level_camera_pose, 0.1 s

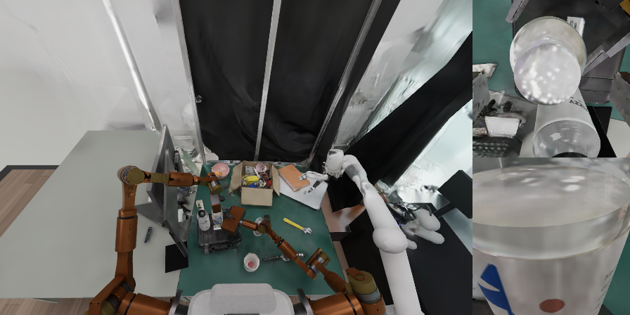R -102 1104 537, -88 22 41, 43 1 91, 84. L -113 1002 538, 1 100 0, 24 0 -97, 60. Camera 1329, 0 74 68, 100 0 0
R474776384412522541543501591084 L472750385501600500524500403060

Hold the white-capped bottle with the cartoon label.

R474776384411521541542501591084 L472751385501600500524500403060
